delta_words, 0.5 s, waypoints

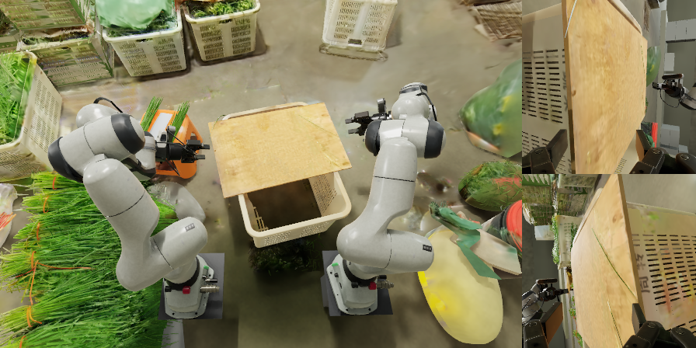R 407 1139 840, -91 41 9, 40 91 -5, 76. L -236 1141 701, 89 40 22, 39 -92 9, 76. Camera 1205, 0 89 46, 100 0 0

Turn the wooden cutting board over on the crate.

R left 24 down 68 away 3 tipaway 2 tipleft 19 L right 24 down 65 away 6 tipaway 4 tipright 18
